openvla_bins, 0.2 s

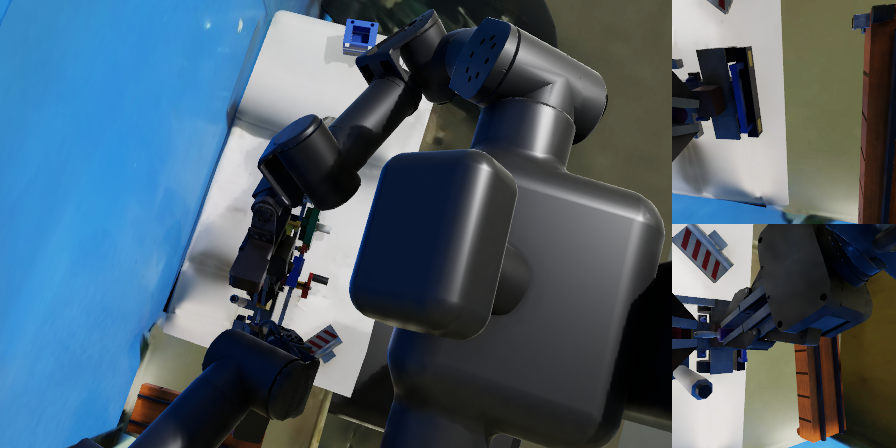R -126 118 1009, -17 76 63, -96 -26 6, 8. L -139 189 1029, -31 -8 95, -89 -32 -32, 13. Camera 1150, 0 -19 -98

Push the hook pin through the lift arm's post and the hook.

128 128 128 128 128 128 0 129 126 128 128 128 128 0
